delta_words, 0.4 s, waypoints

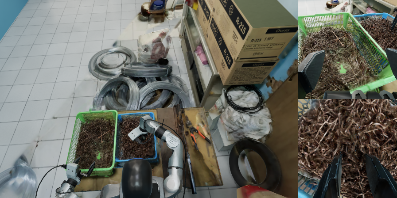R -85 997 393, -28 93 -24, -63 1 77, 29. L -348 906 243, 31 28 91, 95 -6 -30, 82. Camera 1057, -2 82 57, 100 3 0

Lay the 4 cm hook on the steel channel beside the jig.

R left 3 down 6 near 1 tipright 1 close 29 L right 0
